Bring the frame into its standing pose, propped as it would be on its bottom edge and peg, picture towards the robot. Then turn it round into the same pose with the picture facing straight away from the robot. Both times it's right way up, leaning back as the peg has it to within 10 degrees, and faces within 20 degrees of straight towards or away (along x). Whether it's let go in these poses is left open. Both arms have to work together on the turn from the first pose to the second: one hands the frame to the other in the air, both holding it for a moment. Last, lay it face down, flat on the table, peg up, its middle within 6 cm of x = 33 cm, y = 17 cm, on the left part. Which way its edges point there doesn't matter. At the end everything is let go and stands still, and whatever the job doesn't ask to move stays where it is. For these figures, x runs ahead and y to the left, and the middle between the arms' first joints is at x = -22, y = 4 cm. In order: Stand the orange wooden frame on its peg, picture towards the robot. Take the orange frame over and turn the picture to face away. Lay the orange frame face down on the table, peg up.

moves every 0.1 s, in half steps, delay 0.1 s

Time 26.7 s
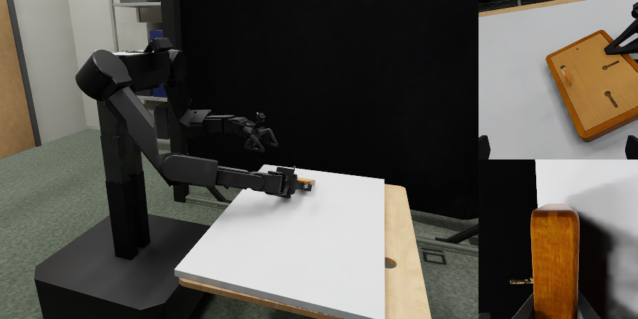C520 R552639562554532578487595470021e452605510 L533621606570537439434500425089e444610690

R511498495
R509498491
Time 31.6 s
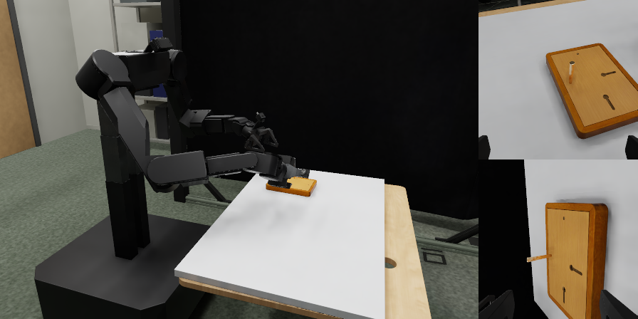C520 R546625544553549570480587454056e445601493 L533621606570537439434500425089e444610690

hold
hold
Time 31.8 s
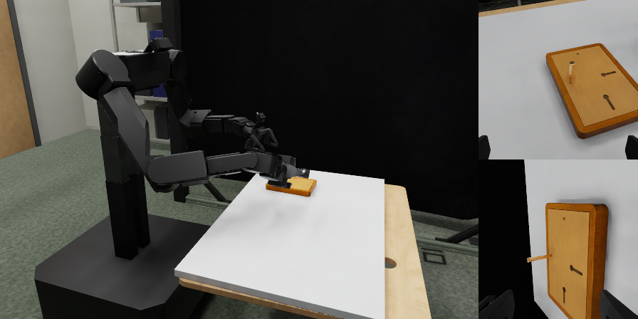C520 R546625544553549570480587454056e445601493 L533621606570537439434500425089e444610690

hold
hold
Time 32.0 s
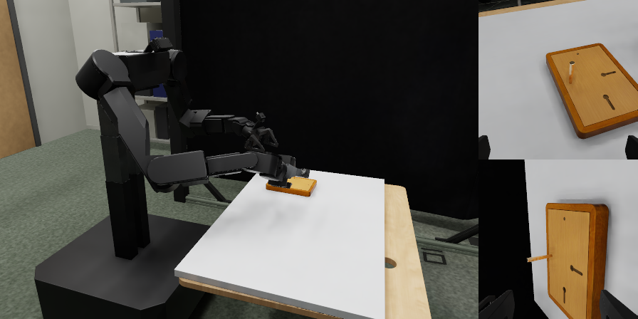C520 R546625544553549570480587454056e445601493 L533621606570537439434500425089e444610690

hold
hold
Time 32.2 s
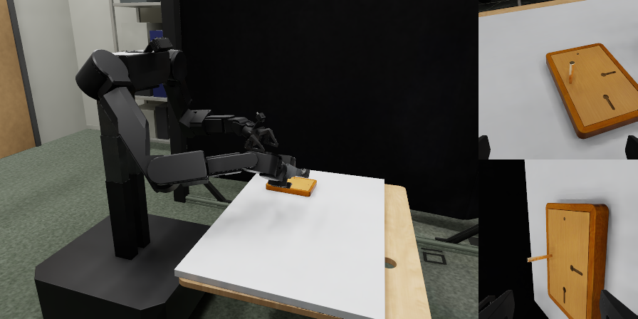C520 R546625544553549570480587454056e445601493 L533621606570537439434500425089e444610690

hold
hold
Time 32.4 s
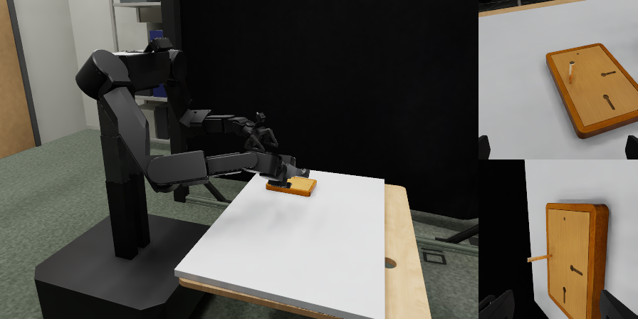C520 R546625544553549570480587454056e445601493 L533621606570537439434500425089e444610690

done
